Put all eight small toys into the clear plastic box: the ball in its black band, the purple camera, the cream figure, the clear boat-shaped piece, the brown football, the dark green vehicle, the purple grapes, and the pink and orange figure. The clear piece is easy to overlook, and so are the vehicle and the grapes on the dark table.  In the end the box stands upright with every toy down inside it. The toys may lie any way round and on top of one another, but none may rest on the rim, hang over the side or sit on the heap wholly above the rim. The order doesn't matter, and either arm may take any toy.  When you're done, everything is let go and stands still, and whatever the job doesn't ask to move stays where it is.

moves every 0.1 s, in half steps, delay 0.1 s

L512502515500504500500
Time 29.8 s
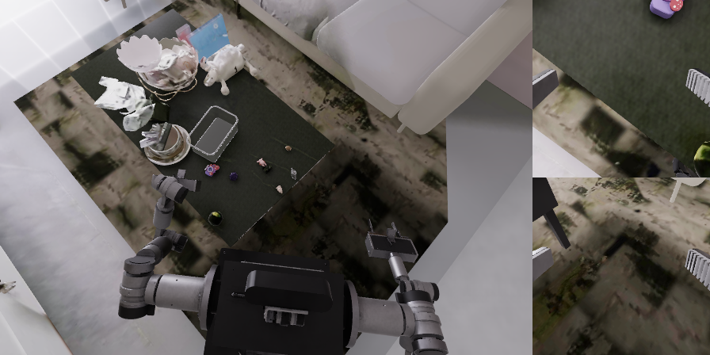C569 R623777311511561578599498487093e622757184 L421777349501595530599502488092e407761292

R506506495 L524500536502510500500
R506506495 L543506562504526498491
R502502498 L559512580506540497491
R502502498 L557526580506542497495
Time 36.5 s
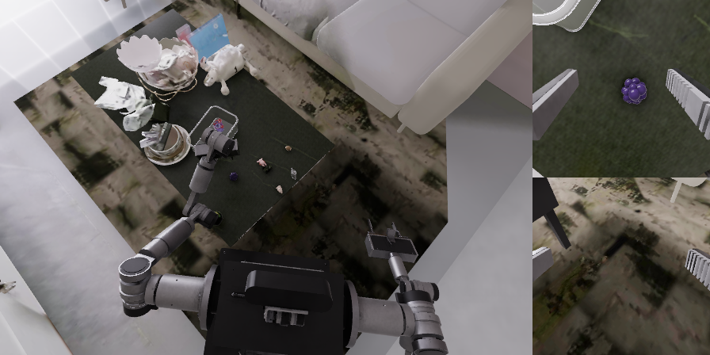C569 R623777311511561578599498487093e622757184 L460777375503599515599495512063e439741312

L531568456487512505500
L516556480492508503500
L507530493
L502508498
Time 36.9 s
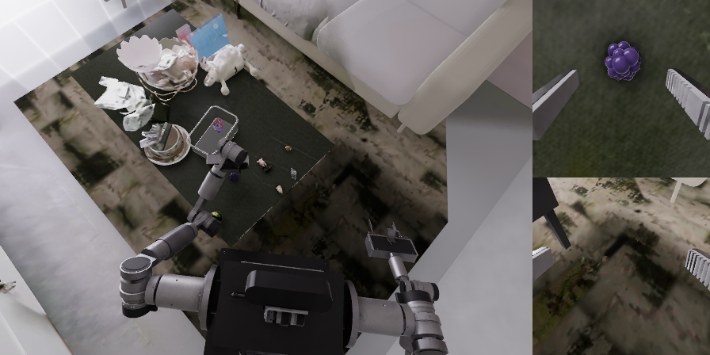C569 R623777311511561578599498487093e622757184 L466789366500600506600500505063e442745307

hold
hold
L500522504500502500500
L503544508500506500500
L501552506500506500500
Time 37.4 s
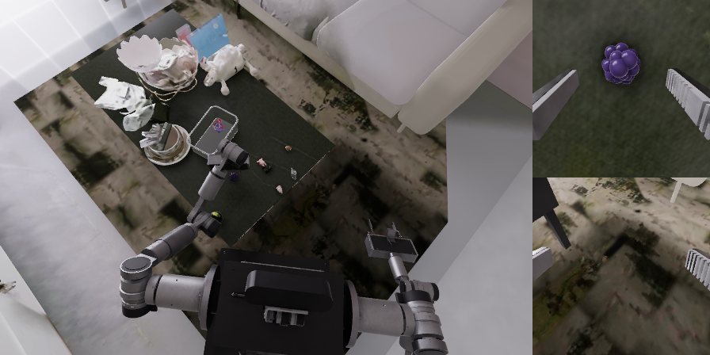C569 R623777311511561578599498487093e622757184 L467792367500600506600500503063e442746306

L499552506
L498540502
L500526500
L500514500500502500460
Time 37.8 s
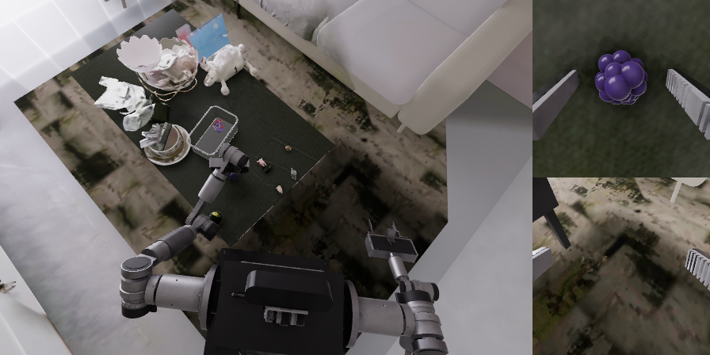C569 R623777311511561578599498487093e622757184 L467802368500600506600499501063e440749304

L500508500500502500460
L500504500500500500460
L500500500500500500460
L500500500500500500463
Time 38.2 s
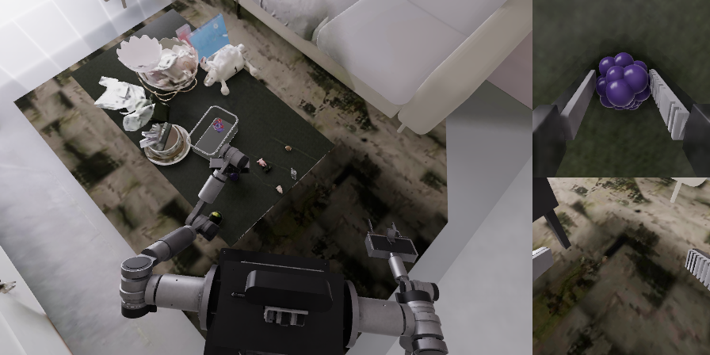C569 R623777311511561578599498487093e622757184 L467803368500600506600499500038e440749304

L498502500498500500463
L498478502500498500463
L498454504502496500490
L492424523506490497490
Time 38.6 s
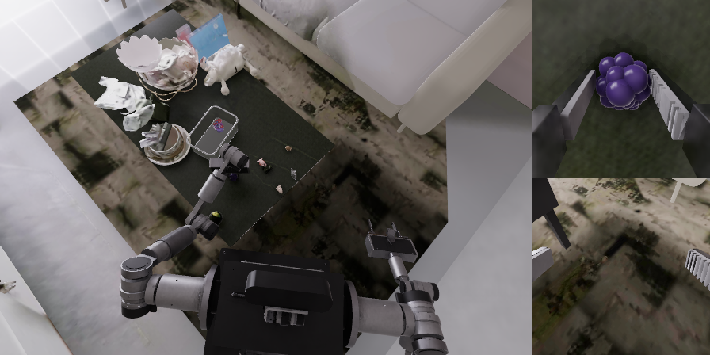C569 R623777311511561578599498487093e622757184 L466801368500600506600500501038e440748305

L486402538510486495490
L479398563511482493490
L472404579513480493490
L464422598515478492490
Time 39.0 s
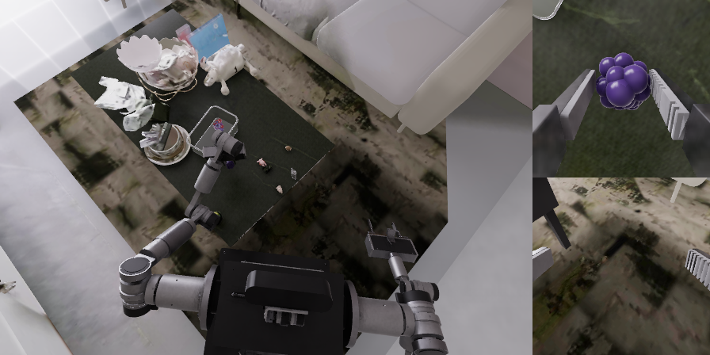C569 R623777311511561578599498487093e622757184 L463782378503599513599496512038e440740312

L460438609515476492490
L458470615513474493490
L459496619515474492490
L465540604515476492490
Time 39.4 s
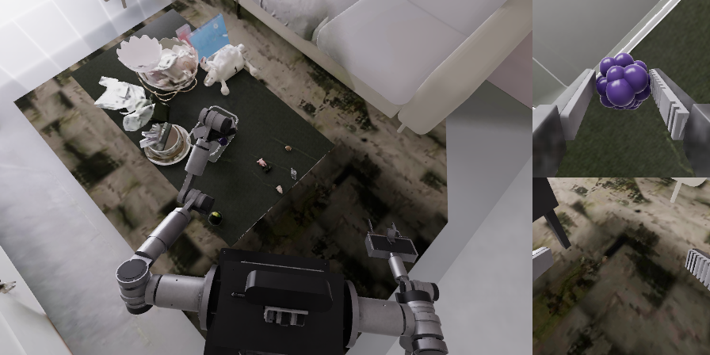C569 R623777311511561578599498487093e622757184 L455772402505597524595488529038e436727321

L472576592513478493490
L482592558509482493490
L492588533510486495490
L498576516506490497490
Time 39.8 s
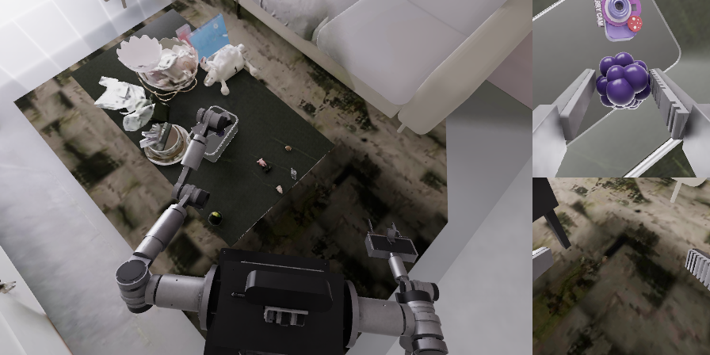C569 R623777311511561578599498487093e622757184 L450788418506594534589480542038e432723324

L501560506502494498490
L502538502
L500522500502498500490
L500510500502498500514
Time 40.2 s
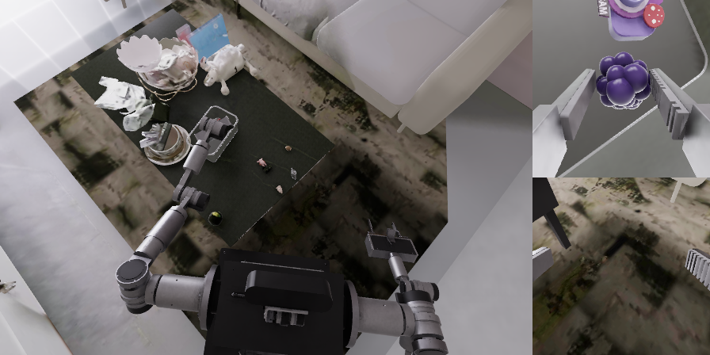C569 R623777311511561578599498487093e622757184 L449799419505593536587478545038e432726322

L500508500500498500513
L500504500500500500510
hold
hold
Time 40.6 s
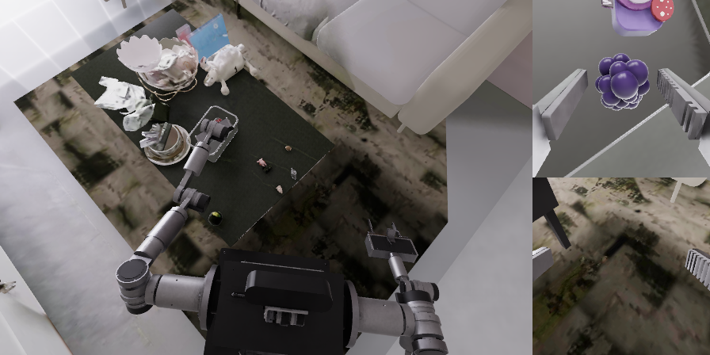C569 R623777311511561578599498487093e622757184 L450801419505593536586478545050e432727322

hold
hold
L500474500
L498450498
L507412491498502502500
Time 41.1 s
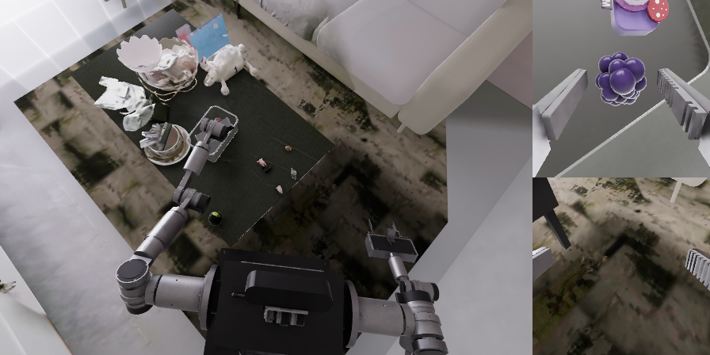C569 R623777311511561578599498487093e622757184 L450797419505593536586478545050e433727322

L516386482496502504500
L544386463496504504500
L568400442497504506500
L591442428497504506500
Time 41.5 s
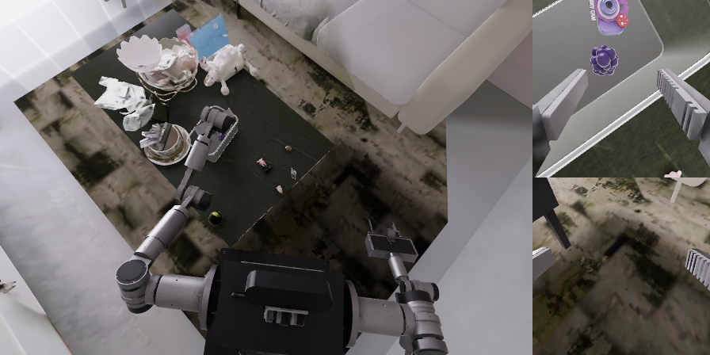C569 R623777311511561578599498487093e622757184 L456775413503594533588482544050e437724322

L602478421496504504500
L608512416494506505511
L610526418495506507511
L608544418495504507515
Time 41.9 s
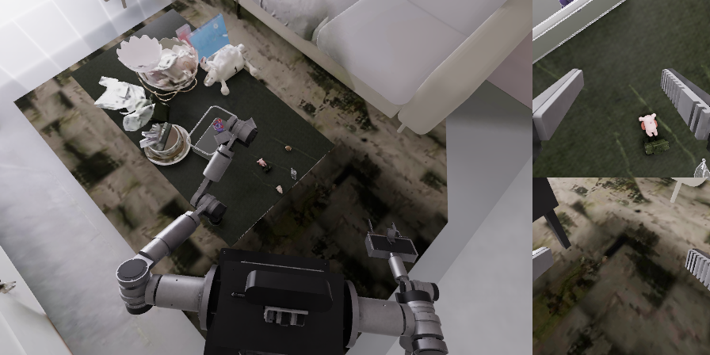C569 R623777311511561578599498487093e622757184 L477771397500595531590487541058e450727316

L606552420495504507511
L599560427494504505506
L592562436496504504500
L567554452
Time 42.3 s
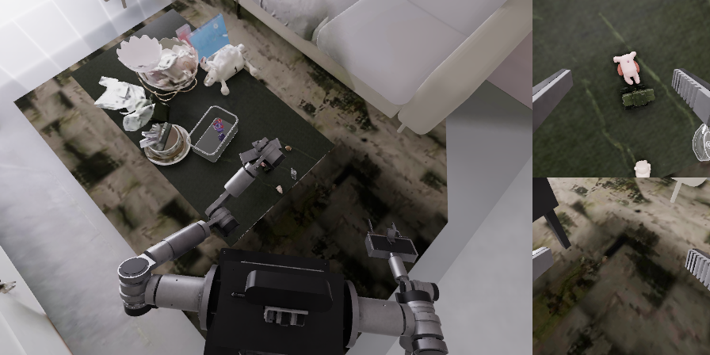C569 R623777311511561578599498487093e622757184 L499782381496596528592492540072e462731308

L549546467e507508489
L522524483e494504503
L502508496
hold
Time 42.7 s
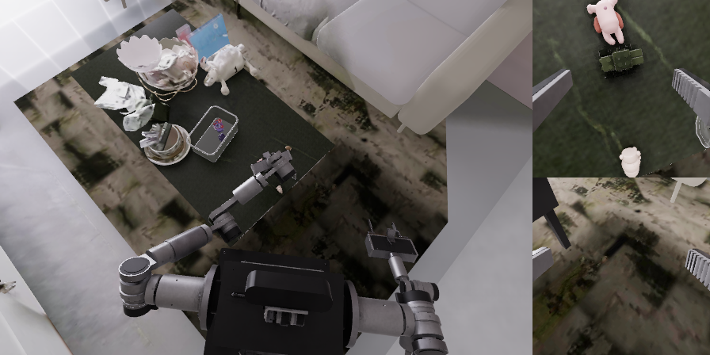C569 R623777311511561578599498487093e622757184 L507790374496596527592493539072e464733304

hold
hold
L499522506500498500500
L497544512500494500500
L496550515
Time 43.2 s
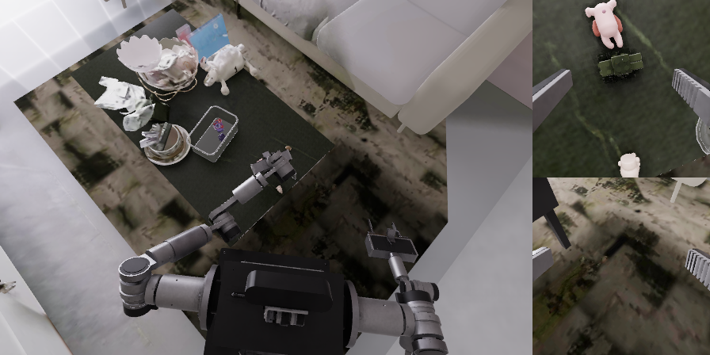C569 R623777311511561578599498487093e622757184 L507792376495596527592493540072e464732305

L496548515500498500500
L497536510
L499522506e489492513
L498512504500498500460e490492515
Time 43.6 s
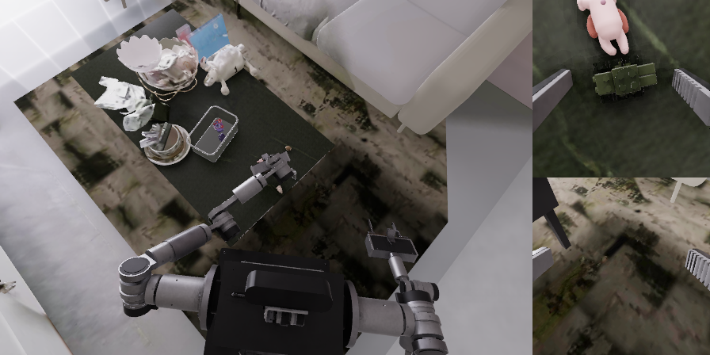C569 R623777311511561578599498487093e622757184 L506802378495596527591493541072e463732305

L496506504500498500460
L500500502500500500460
L500500500500500500460
L500500500500500500460
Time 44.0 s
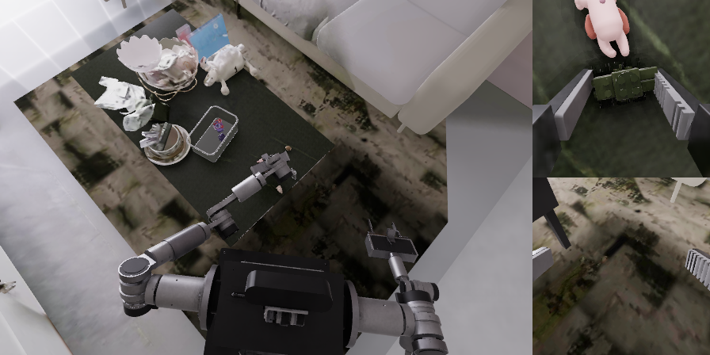C569 R623777311511561578599498487093e622757184 L506803378495596527590493542042e462732307

L500500500500500500460
L492480503500500500460
L485460508
L454436523
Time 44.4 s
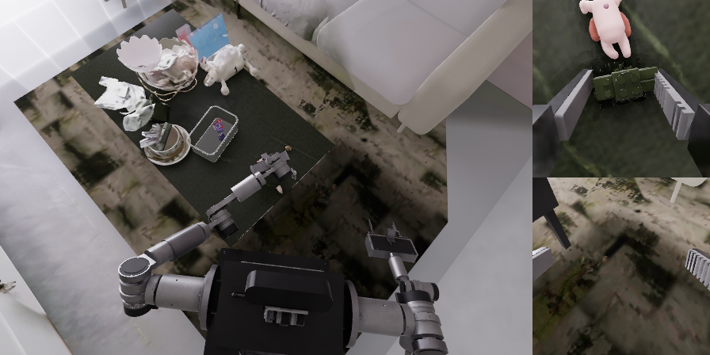C569 R623777311511561578599498487093e622757184 L505800379494596527590493542042e461732308

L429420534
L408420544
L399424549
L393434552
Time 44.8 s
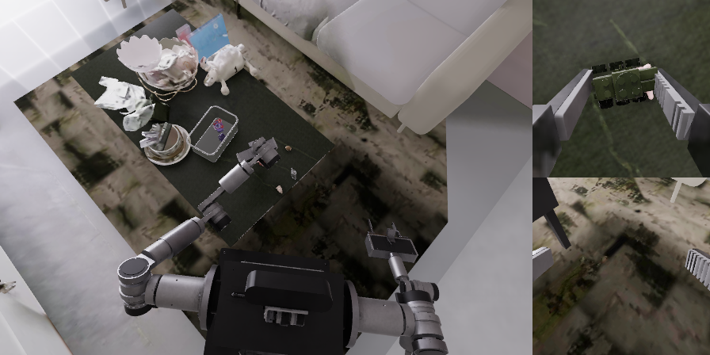C569 R623777311511561578599498487093e622757184 L490784386495596527591493542039e453730313

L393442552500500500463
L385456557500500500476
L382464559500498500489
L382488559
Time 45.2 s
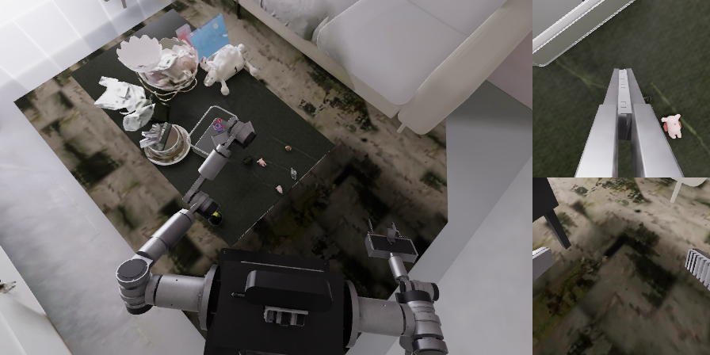C569 R623777311511561578599498487093e622757184 L466773398495596526591494542000e441726320

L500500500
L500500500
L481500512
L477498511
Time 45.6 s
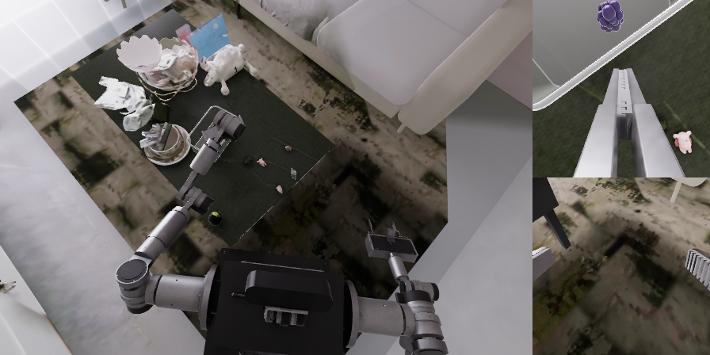C569 R623777311511561578599498487093e622757184 L458773402495596526590494542000e436724323

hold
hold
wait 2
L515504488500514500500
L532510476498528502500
